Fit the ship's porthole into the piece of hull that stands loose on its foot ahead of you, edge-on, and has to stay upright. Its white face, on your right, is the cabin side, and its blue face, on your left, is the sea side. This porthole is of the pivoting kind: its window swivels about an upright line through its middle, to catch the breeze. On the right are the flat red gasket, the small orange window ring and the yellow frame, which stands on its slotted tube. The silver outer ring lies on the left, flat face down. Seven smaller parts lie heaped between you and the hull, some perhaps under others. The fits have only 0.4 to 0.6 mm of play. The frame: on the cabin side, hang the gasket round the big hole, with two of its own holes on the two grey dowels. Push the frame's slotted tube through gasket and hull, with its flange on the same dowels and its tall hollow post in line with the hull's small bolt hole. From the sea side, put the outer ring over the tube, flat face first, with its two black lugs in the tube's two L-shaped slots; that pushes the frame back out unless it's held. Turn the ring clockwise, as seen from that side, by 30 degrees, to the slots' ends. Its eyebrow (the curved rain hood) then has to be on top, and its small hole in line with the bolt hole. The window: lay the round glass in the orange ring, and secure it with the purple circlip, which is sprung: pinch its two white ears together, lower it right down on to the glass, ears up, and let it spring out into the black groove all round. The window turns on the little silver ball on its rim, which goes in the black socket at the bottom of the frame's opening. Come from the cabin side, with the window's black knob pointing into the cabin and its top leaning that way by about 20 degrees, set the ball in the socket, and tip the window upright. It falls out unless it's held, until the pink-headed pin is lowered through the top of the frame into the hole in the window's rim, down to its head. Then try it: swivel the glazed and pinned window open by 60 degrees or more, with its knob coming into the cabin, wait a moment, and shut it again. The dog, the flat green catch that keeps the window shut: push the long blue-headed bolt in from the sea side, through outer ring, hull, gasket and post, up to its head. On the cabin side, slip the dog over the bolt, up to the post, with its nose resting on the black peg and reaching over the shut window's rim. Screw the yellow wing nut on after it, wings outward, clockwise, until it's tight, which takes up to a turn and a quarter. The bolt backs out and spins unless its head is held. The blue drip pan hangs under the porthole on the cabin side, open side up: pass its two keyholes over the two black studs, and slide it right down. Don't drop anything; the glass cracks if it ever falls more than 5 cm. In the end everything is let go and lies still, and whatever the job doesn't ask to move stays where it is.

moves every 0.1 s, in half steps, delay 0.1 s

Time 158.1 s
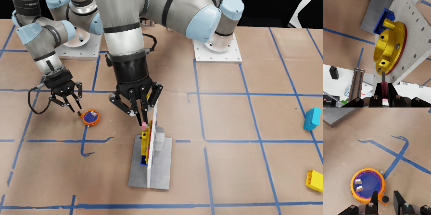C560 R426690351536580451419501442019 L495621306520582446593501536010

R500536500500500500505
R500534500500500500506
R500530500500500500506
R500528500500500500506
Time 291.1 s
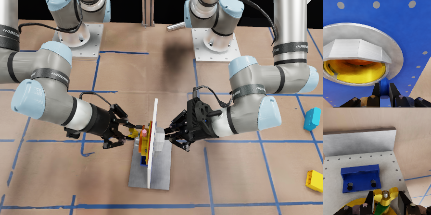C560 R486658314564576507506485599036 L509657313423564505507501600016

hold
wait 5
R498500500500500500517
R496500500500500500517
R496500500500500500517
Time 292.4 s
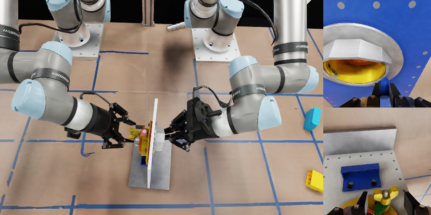C560 R486657314565576507506486599053 L509657313423564504507501600016

R496502502490504460500
R496502502488504448500
R496502502486506444500
R496502502490504454500
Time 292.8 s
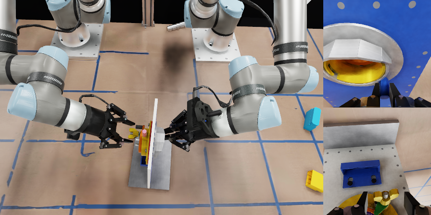C560 R486658314577564503505489599053 L509657313423564504507501600016

R496504502490504454500
R496504502490504454500
R496504500492504460500
R496504500490504456500
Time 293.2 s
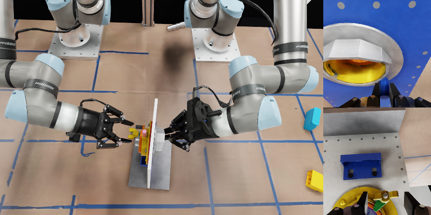C560 R485658315588547500505492600053 L509657313423564504507501600016

R496504500490504456500
R496504500490504460500
R496504500490504456500
R496504502490504454500
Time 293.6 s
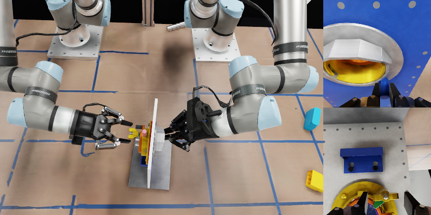C560 R485658314595531497505496600053 L509657313423564504507501600016

R496504502492504458500
R496504502492504456500
R496506500492504462500
R496504500494504464500
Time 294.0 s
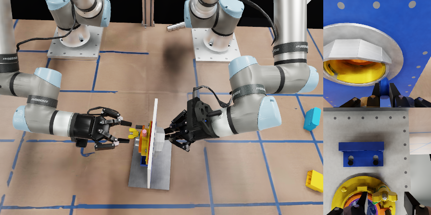C560 R485658315599513495505498600053 L509657313423564504507501600016

R496504496494506474500
R496500498496504478500
R498500500498504484500
R498498500498502490500
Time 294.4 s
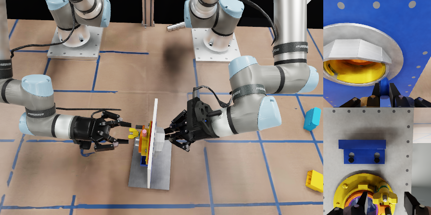C560 R484659315600503493507500600053 L509657313423564504507501600016

R500496502500500492500
hold
hold
hold
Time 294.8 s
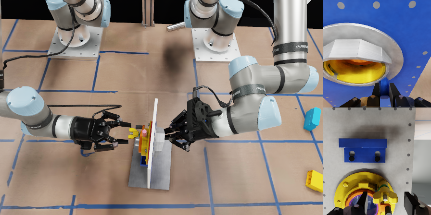C560 R484658314600500492508501600053 L509657313423564504507501600016

hold
hold
R500502504
R500502502
